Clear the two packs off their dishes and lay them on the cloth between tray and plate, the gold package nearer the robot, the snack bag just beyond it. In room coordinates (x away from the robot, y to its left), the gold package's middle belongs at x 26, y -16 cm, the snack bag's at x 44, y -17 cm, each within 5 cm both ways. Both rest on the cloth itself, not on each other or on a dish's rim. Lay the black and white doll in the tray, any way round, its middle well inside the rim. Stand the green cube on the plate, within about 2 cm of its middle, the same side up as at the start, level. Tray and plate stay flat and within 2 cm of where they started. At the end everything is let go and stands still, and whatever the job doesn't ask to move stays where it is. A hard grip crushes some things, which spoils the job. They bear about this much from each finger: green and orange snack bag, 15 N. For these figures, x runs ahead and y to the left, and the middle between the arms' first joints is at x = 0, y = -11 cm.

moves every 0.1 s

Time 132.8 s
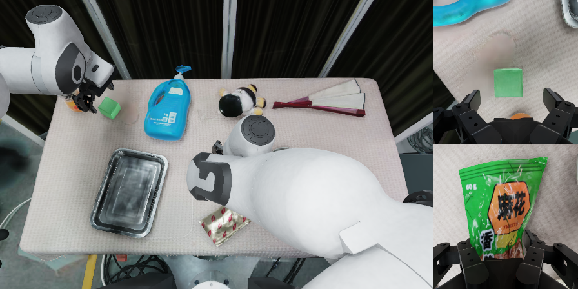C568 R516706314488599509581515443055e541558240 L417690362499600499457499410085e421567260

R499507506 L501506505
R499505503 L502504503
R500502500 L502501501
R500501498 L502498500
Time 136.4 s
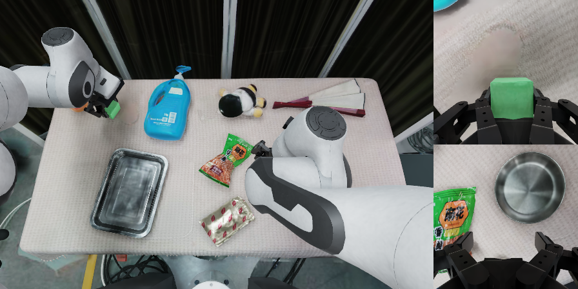C568 R546687304492600504581509443085e563547216 L417705363500600500457500410045e419574267

R543482473500501498500
R543482473
R543483473500500498500
R542483473
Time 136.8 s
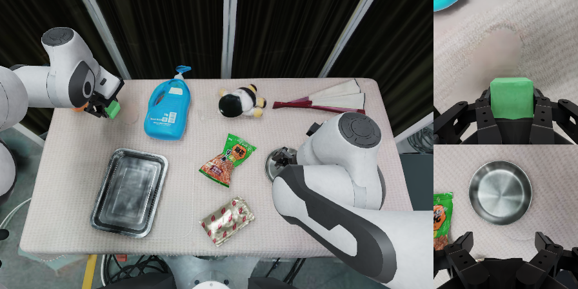C568 R559683298494600503581506442085e569546207 L417705363500600500457500410045e419574267

R543483474 L501494499
R543483474501499499500 L501489499
R543484474 L501485499
R543484474501499498500 L501477498
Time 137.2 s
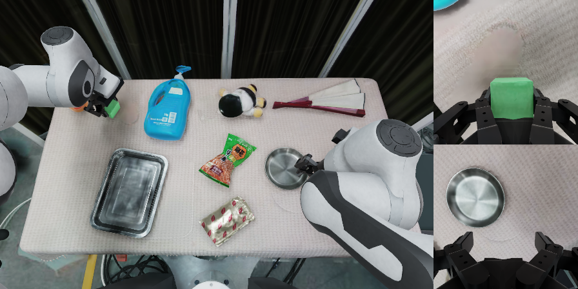C568 R572680292495600502581505442085e573546198 L417705364500600501457501410045e419574267

R543485474 L501469497
R542485474501499498500 L502464494
R542486475 L502463493
R542486475500499498500 L503466492
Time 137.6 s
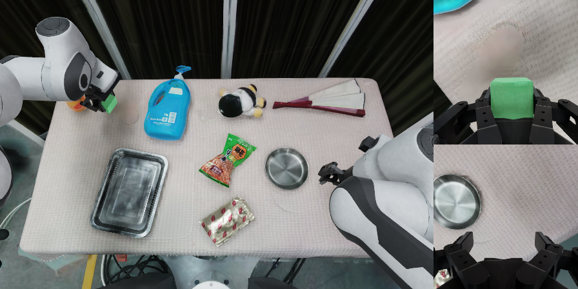C568 R586677286497600500581503442085e574548189 L416698365498600501457501410045e420572265

R541486476 L503470491
R529489481 L504478490498500498490
R526490484 L505485490498500497490
R523491486501500497500 L505490490498500497490
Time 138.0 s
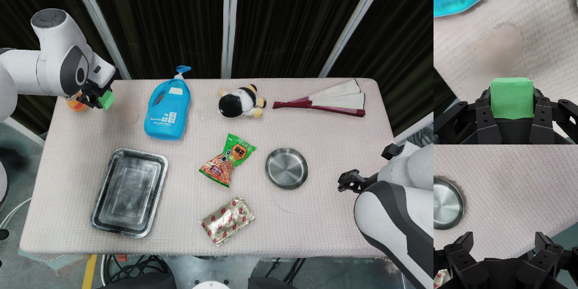C568 R595675281497600500581502442085e574549183 L416693365497600501457500410045e421569263

R523491487 L505492490498500497490
R522491487 L505492490498500497490
R520491489 L505492490498500497490
R515492491 L504492492499500497490
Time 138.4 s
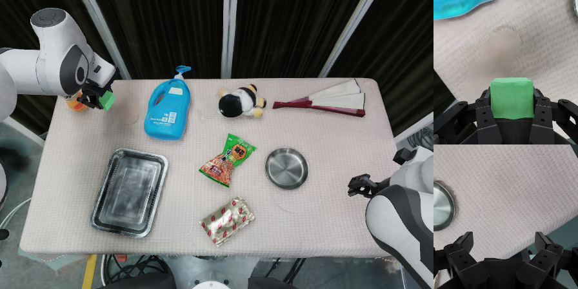C568 R600674278498600500581501441085e574549181 L416693364499600500457499410045e421569263

R513492493 L502493493
R513493494 L501495494
R513493494 L500498495
R515492493e507506484 L501501497
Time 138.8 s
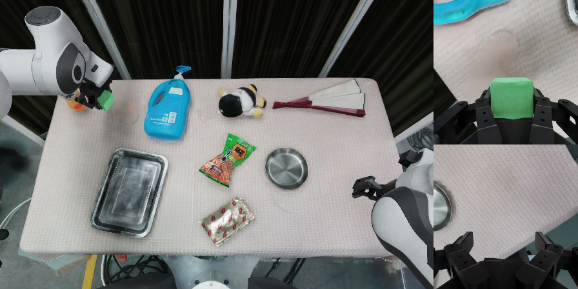C568 R602673277498600500581502442085e574550180 L417691362500600500457500410045e421568261

R515492493e507507483 L501502499
R513492494500499498500 L501502501
R509492496 L500501502
R506493498 L500501503
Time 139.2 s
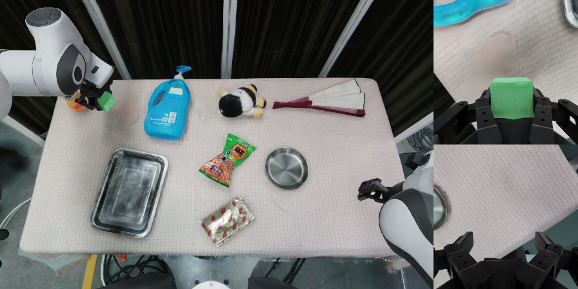C568 R605673275498600499581501442085e574550178 L417691362500600499457499410045e421567261

R504494499 L500501503
R504494499 L500501503
R504494499 L500501503
R502495500 L500501503
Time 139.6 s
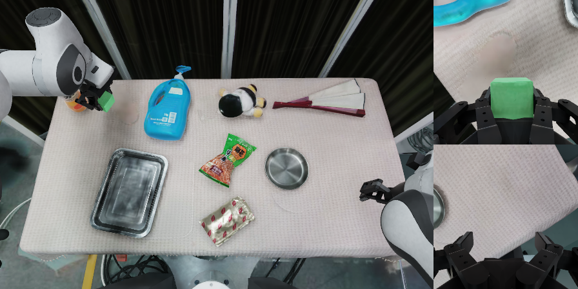C568 R606672275499600499582500443085e575551178 L417691362500600499457500410045e421567261

R500496500 L500501503
R499498501 L500501502
L500501502
hold
